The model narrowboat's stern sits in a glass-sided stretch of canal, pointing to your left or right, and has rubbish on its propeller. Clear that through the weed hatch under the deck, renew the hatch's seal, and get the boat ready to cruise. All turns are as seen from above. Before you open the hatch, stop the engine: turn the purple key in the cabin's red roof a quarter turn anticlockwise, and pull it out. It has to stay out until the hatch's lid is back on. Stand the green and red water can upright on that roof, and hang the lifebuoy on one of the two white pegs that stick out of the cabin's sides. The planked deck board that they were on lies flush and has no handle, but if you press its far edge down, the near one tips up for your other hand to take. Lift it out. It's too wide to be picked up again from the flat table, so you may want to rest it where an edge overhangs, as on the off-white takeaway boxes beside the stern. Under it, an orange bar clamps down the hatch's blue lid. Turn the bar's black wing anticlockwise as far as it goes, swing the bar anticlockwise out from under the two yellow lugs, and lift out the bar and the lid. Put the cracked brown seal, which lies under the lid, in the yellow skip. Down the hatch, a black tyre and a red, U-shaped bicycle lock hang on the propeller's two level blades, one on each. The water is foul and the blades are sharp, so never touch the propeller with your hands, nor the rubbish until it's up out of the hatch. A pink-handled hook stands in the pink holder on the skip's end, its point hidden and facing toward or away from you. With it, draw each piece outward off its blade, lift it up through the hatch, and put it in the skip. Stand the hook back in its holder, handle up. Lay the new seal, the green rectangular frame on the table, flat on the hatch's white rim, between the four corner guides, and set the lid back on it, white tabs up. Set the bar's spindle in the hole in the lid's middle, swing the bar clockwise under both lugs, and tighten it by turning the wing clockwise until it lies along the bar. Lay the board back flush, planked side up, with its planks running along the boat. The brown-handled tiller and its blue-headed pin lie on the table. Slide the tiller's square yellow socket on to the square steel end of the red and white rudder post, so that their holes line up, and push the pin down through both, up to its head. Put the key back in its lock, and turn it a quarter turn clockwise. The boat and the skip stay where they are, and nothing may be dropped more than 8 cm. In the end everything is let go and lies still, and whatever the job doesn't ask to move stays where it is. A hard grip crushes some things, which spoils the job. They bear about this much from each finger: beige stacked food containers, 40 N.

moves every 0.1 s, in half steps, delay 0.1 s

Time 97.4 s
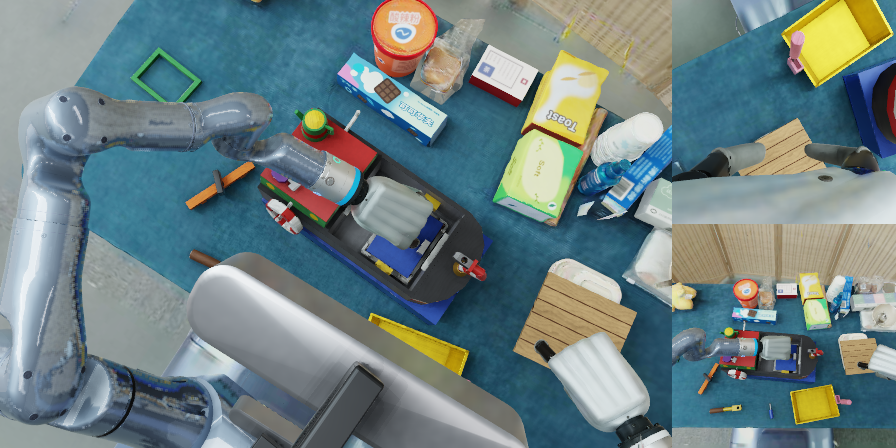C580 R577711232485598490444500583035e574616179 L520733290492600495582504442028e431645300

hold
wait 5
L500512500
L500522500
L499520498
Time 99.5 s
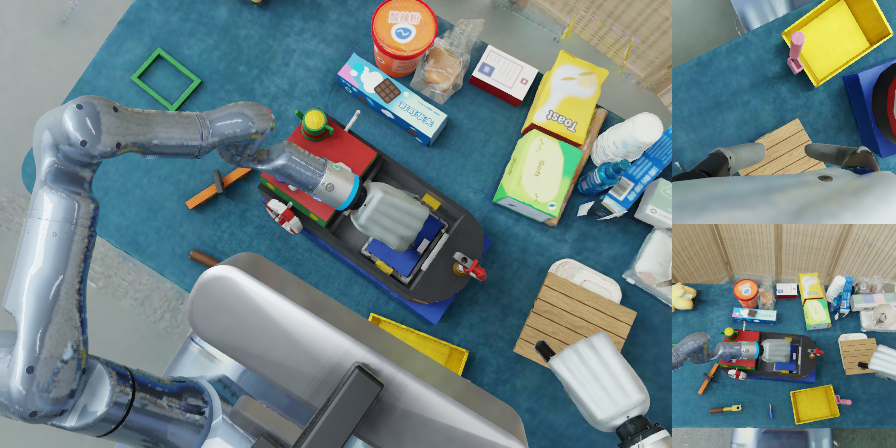C580 R577711232485598490444500583036e574616179 L520741290491600495582504442009e432650300

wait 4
L500482500
L500466500
L500456500
L501456502
L500444504
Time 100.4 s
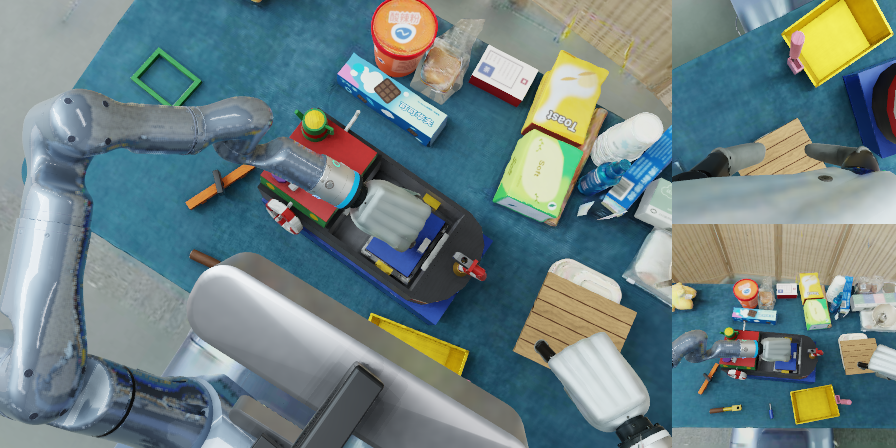C580 R577711232485598490444500583036e574616179 L520734290491599495582504442009e431644299

L499430505
L486412499504500500495
L473402493505500501495
L456406485509500504495
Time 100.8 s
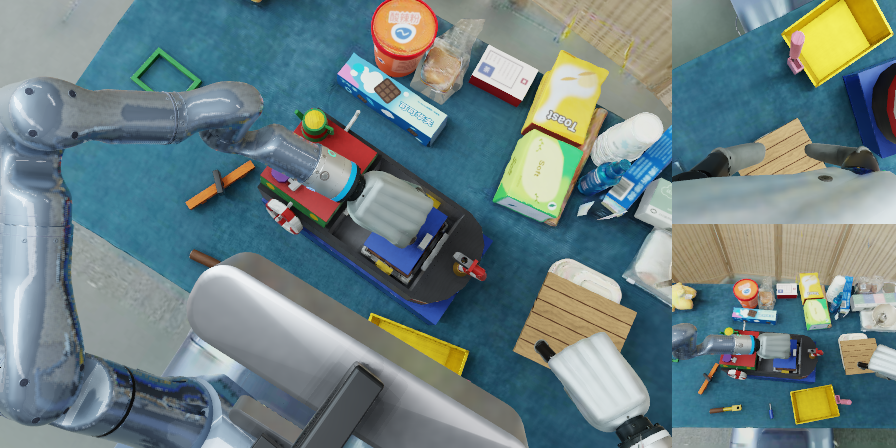C580 R577711232485598490444500583036e574616179 L517717288490599496582506443009e426630296

L441418475515500505495
L441440468512498504495
L451456469507498503495
L453466468504498502495
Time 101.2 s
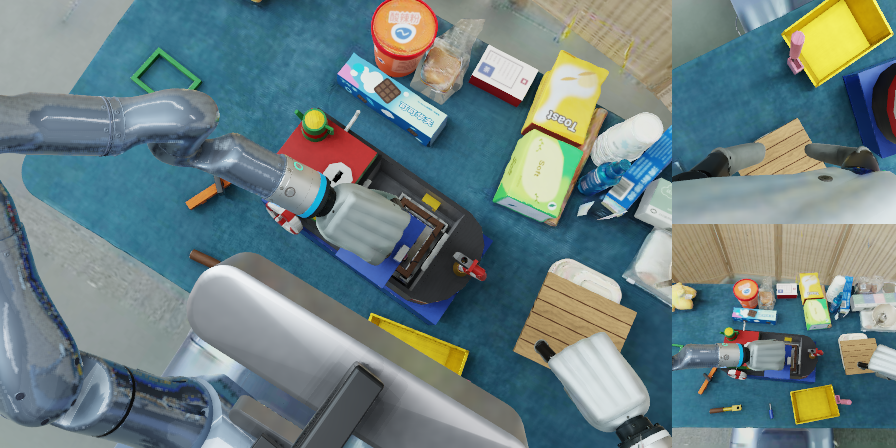C580 R577711232485598490444500583036e574616179 L505704281487599503581513443009e416615289

L453476461
L452486454
L452490454500496500495
L452508459496498500495
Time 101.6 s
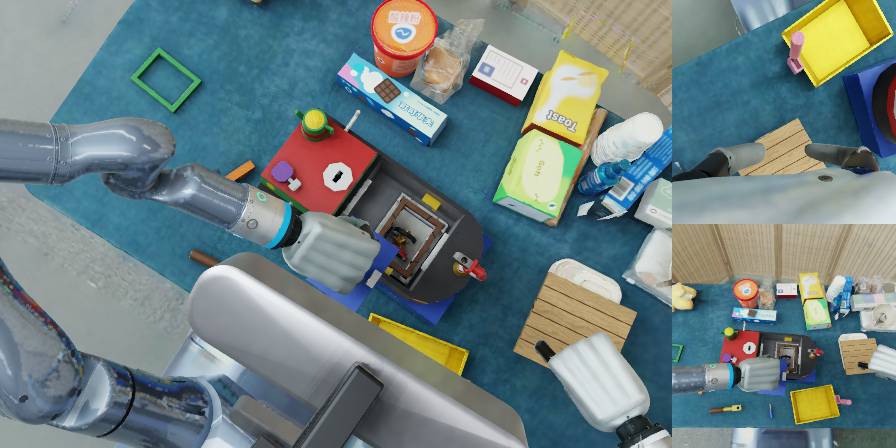C580 R577711232485598490444500583036e574616179 L495700271487599504581513443009e408610284

L451526464489502502495
L453532465486504504495
L459544475490504499495
L465558488492500495495
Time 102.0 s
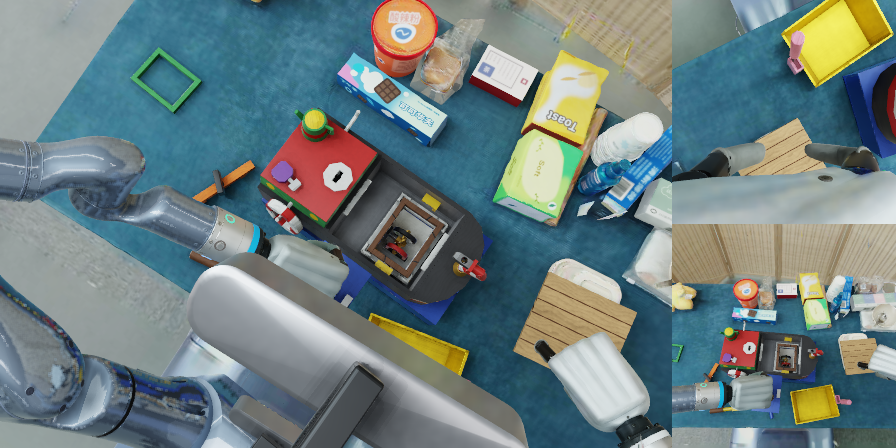C580 R577711232485598490444500583036e574616179 L486707265487599499579510440009e402614284

L467564492491496496495
L473566498496494498495e472566524
L476570507502490499495e466574518
L476570507502486499495
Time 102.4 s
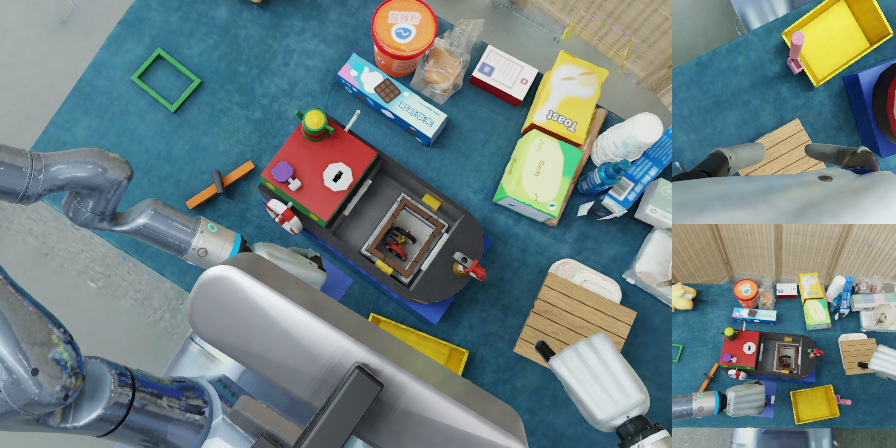C580 R577711232485598490444500583036e574616179 L481721265489599498581507442009e395627289

L480568510500490500495
L480568510497494499495
L480568510499496498495
L481566507496498498495
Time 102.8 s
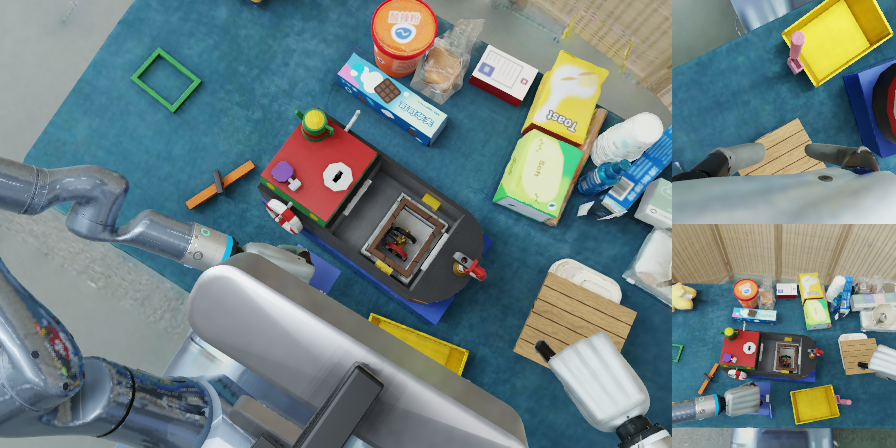C580 R577711232485598490444500583036e574616179 L477735268490600498584507447009e390642290

L484566508495498499495
L484566508
L491538501
L493532497498500497495
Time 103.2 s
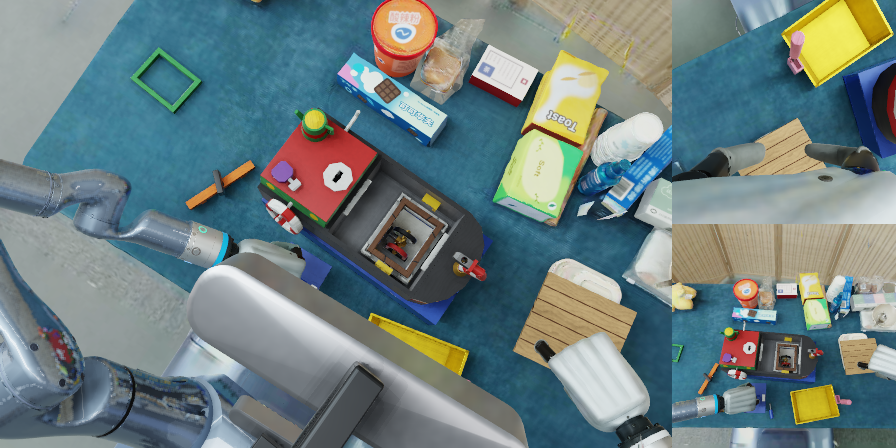C580 R577711232485598490444500583036e574616179 L473748271490599496585507448009e390652291

L497536499
L493540500e509530504
L498528497e512522504
L498522497
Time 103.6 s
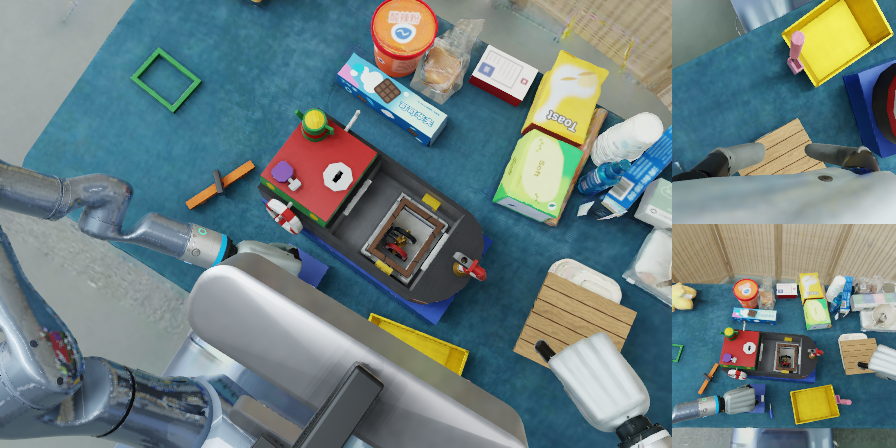C580 R577711232485598490444500583036e574616179 L472755271492600496585505448009e391657291

L499518498
L501516497
L501514497
L501512497
